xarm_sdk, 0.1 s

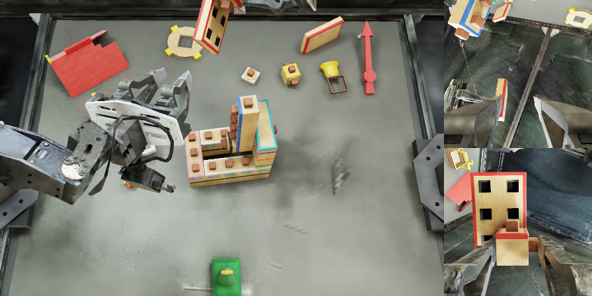R 168 2 368, 12 93 -34, -24 36 90, 42. L 66 83 303, 82 -44 -37, 31 88 -36, 36. Camera -267 12 839, 38 0 -92, 1 -100 0
right.set_servo_cartesian([168.4, 1.5, 367.8, 110.8, 15.7, 178.7])
right.set_gripper_position(662)
left.set_servo_cartesian([65.8, 83.0, 302.6, -136.0, 58.8, -159.9])
left.set_gripper_position(565)

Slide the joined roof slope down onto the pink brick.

right.set_servo_cartesian([161.7, 7.1, 348.8, 113.0, 15.7, 180.3])
right.set_gripper_position(0)
left.set_servo_cartesian([65.9, 83.1, 302.6, -136.0, 58.8, -159.9])
left.set_gripper_position(560)
